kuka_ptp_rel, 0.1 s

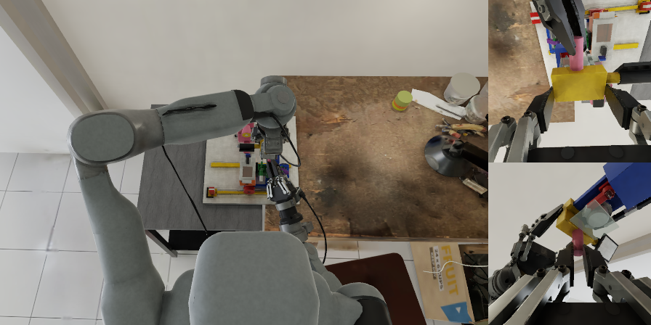R joints -87 69 5 120 132 -5 -26, 425 -55 268, 87 33 36, 4 68 -73, 14. L joints -62 -80 84 -91 -15 -19 68, 480 -55 276, 23 -4 -97, 3 100 -3, 57. Camera -7 4 1229, 40 2 -91, 1 -100 -1

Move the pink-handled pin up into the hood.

R: PTP_REL {A1 0.06, A2 0.00, A3 -0.06, A4 -0.02, A5 -0.02, A6 0.05, A7 -0.01}
R: GRIP(9.8)
L: GRIP(16.1)
